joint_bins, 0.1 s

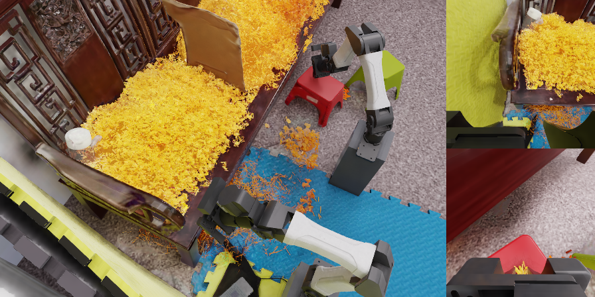R joints -48 143 65 30 0 0, 317 -660 182, 45 -50 -74, -74 -67 1, 20. L joints 1 72 71 -40 0 0, 337 316 569, 75 2 -66, 2 -100 0, 73. Camera 149 631 1592, 23 -45 -86, -89 -46 0

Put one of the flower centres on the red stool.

128 128 128 128 128 128 54 128 128 128 128 128 128 252
